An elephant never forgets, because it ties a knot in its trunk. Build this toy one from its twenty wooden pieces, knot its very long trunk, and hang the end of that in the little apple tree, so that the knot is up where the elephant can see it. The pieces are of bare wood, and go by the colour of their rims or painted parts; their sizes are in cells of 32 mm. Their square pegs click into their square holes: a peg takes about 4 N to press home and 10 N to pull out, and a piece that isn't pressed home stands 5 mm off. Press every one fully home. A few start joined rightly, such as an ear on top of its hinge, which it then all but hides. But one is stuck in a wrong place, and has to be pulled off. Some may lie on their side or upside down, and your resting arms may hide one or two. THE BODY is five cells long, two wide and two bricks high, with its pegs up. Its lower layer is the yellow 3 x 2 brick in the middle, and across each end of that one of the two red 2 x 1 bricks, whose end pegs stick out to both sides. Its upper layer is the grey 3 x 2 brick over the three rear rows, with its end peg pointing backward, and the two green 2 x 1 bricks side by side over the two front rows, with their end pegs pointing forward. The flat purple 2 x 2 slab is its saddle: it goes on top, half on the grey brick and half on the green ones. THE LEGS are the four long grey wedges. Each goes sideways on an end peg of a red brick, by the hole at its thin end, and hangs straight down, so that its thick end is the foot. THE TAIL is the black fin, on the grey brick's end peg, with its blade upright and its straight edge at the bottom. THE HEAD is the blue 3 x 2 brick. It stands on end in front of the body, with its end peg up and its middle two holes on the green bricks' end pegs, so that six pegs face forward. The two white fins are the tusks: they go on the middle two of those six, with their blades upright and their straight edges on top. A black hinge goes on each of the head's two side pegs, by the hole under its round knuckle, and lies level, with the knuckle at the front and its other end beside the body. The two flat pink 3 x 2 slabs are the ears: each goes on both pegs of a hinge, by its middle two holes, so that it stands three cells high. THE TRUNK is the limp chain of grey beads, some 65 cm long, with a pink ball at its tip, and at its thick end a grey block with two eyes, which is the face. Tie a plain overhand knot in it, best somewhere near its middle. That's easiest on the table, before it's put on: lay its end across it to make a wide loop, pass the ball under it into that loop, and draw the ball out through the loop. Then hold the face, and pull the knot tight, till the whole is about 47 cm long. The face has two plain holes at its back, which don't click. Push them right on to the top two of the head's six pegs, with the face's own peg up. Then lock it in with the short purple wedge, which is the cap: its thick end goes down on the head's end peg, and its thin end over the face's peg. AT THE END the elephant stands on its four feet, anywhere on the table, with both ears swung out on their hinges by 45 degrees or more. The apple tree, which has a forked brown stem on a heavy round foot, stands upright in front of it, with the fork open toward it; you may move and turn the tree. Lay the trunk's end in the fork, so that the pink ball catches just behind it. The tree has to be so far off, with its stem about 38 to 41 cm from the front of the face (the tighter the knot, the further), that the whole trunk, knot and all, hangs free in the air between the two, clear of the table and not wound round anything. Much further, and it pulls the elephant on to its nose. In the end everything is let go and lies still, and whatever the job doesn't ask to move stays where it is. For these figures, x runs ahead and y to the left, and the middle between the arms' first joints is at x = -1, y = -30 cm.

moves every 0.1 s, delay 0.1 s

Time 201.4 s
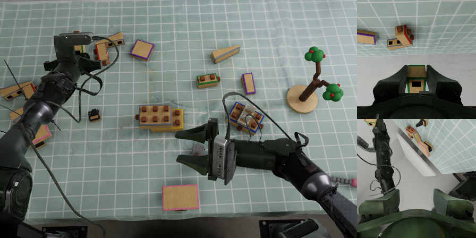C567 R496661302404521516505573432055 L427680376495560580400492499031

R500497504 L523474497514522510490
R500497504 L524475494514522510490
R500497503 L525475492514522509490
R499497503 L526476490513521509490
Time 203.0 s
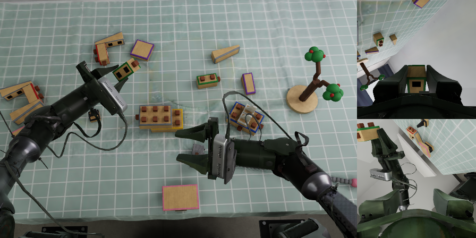C567 R496660303404521517505574433055 L461668353560533573447448567031

R500498502 L517490473509515502490
R500498502 L518490469509516502490
R500498501 L515490473508514501490
L516491470508515500490
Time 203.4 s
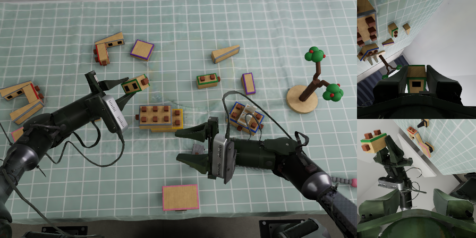C567 R496660303404521517505574433055 L468667342573530562463440571031

L518491466509515500490
L516492468508514500490
R500499501 L518492466509514500490
L522492464508515499490
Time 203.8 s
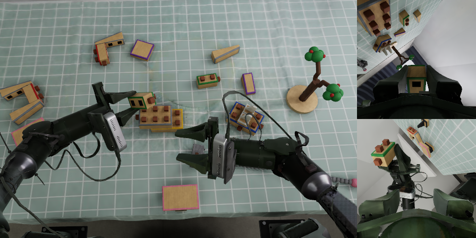C567 R496660303404522517505574433055 L472667332581527552475436572031

L525493460509516499490
L522493462508515499490
L518493466508513499490
L515492472507510498490
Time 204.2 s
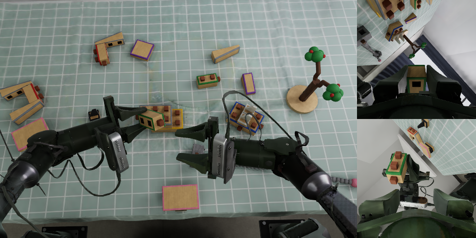C567 R496660303404522517505574433055 L479667322588525542486431571031

L513493476506508498490
L511493481505507498490
L509492485504505497490
L507491488504504497490
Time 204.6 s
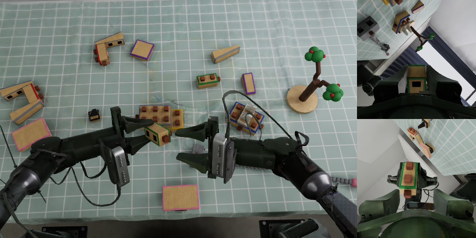C567 R496660303404522518504574433055 L483667314591523534493428569031

L506492489503504497490
L506491490503503497490
L506491490503503497490
L506492489503503497490
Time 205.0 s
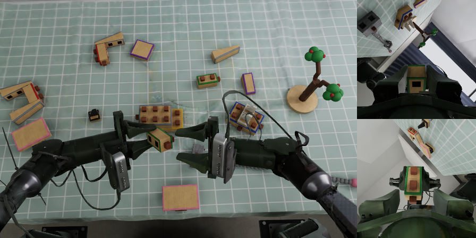C567 R496660303404522518504574433055 L484667311592523531495427568031

L505492492503503497490
L504491495503502497490
L503491497502501497490
L502491498
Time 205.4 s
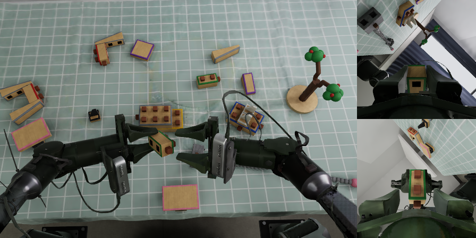C567 R496660303404522518505574433055 L485667310593522529496426568031

L502491499
L502492499
L502492499
L502492499
L502492499
L502492499
L502493499
L501494500
L501496500
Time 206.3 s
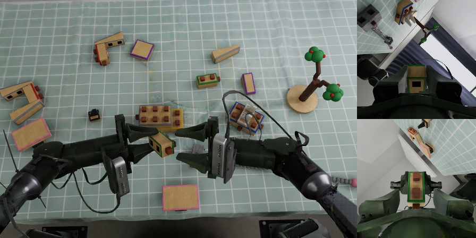C567 R496660303404522518505574433055 L485666309594520529496426567031

L501497500
L501498501
L500498501
R498499500 L500498501
R496499501 L500498501
R491500501
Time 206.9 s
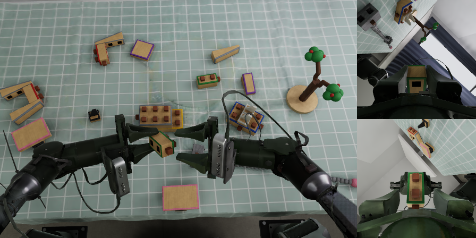C567 R495660303404522517505574433055 L485666309594520529495426567031

R488501502499501501500 L500498501
R485503504
R485505506
R490506505
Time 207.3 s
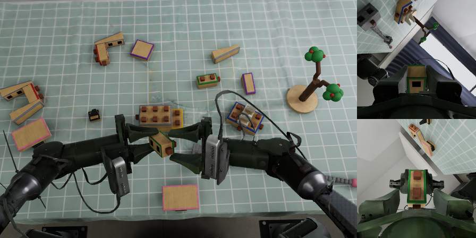C567 R491659303404520517504575434055 L485666309594520529495426567031

R491506505
R491506504
R491506504
R493506504
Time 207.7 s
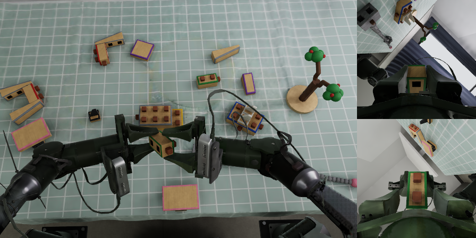C567 R488660303404520518504575434055 L485666309594520529495426567031

R494506504
R494506504
R498505503
R502504502
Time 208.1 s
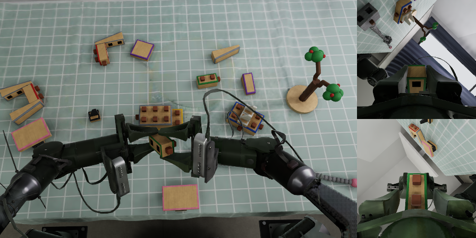C567 R486660304404520518504575434055 L485665309594520529495426567031

R502504501
R501504501
R501504500
R501504500
R501504500498499500460
R501504500498500500460
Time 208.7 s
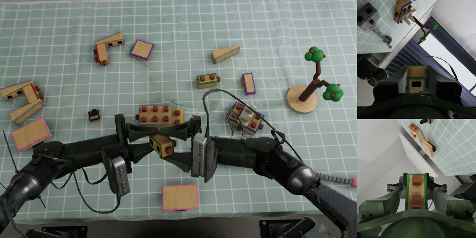C567 R486660304404520518504575434040 L485665309594520529495426567031

R501504500498500500461
R501504500498499500470
R501504500498499500470
R501504500498499500470
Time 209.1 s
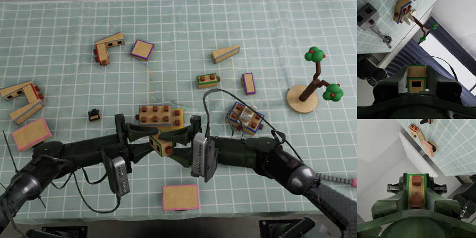C567 R486660304404520518504575434031 L485665309594519529495426567031

R501504500
R501503500
R501503500
R501504500
R501504500
R501503500
R501504500
R501504500
R501504500
R501504500
R501504500
R501503500
R501503500
R500503500
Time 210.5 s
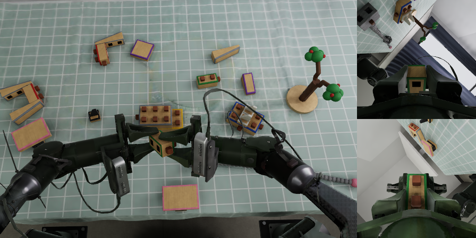C567 R487660304404520517504575434031 L485665309594520529495426567031

R500503500
R500503500
R501503500
R500503500
R500503500
R500503500
R500503500
R500503500
R501503500
R500503500
R500502500
R500502500 L500500500500500500515
R500502500 L500500500500500500515
R501502500 L500500500500500500513
hold
